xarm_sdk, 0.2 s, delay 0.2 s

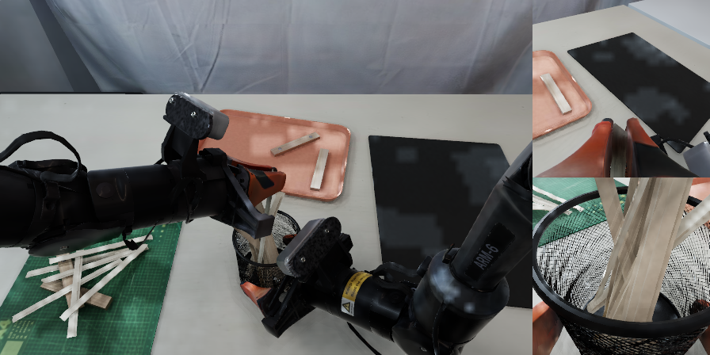R 253 -17 36, 57 69 -45, 77 -64 -1, 87. L 283 -13 178, 51 -77 -38, -78 -60 17, 6. Camera -12 -14 483, 70 1 -72, 0 -100 -1
right.set_servo_cartesian([253.3, -17.0, 36.3, -178.3, -63.4, 48.7])
right.set_gripper_position(741)
left.set_servo_cartesian([283.1, -13.4, 177.6, 155.4, -65.5, -29.7])
left.set_gripper_position(51)

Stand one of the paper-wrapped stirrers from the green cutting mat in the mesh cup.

right.set_servo_cartesian([253.2, -17.1, 36.4, -178.3, -63.4, 48.7])
right.set_gripper_position(665)
left.set_servo_cartesian([276.9, -17.8, 132.4, 155.8, -67.4, -30.7])
left.set_gripper_position(184)
